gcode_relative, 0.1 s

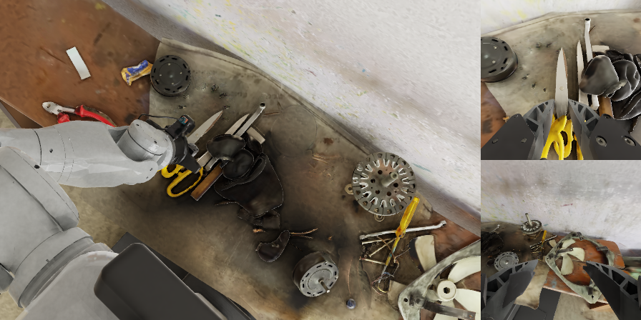R 241 -406 255, 74 31 -60, 37 -93 -3, 79. L 268 273 40, 42 -1 -91, -1 -100 0, 20. Camera 114 -28 1313, 16 15 -98, 68 -73 0

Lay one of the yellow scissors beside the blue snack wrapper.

T2 G91 G1 X0.3 Y2.1 Z4.9 A0.0 B0.0 C0.0 S0.9
